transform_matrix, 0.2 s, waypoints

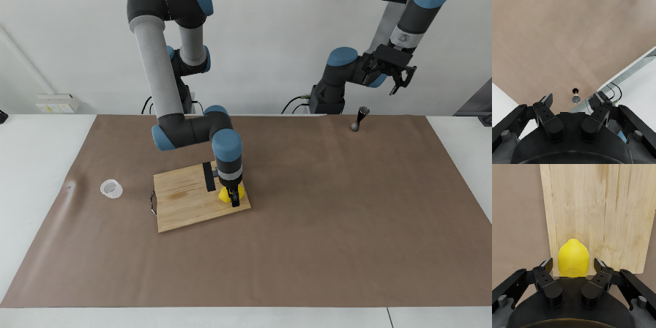R 598 -87 51, -1 0 -100, -97 -23 1, 84. L 330 413 300, -1 2 -100, -66 -75 -1, 85. Camera 981 -48 804, -56 2 -83, 1 100 1
right matrix: 0.229 -0.974 -0.007 0.598 -0.974 -0.229 0.001 -0.087 -0.003 0.006 -1.000 0.051; gripper: 0.084
left matrix: 0.751 -0.661 -0.006 0.330 -0.660 -0.751 0.019 0.413 -0.017 -0.011 -1.000 0.300; gripper: 0.085

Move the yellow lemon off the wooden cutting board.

right matrix: 0.229 -0.974 0.000 0.598 -0.974 -0.229 0.001 -0.088 -0.001 0.000 -1.000 0.044; gripper: 0.070
left matrix: 0.751 -0.661 -0.006 0.330 -0.660 -0.751 0.019 0.413 -0.017 -0.010 -1.000 0.300
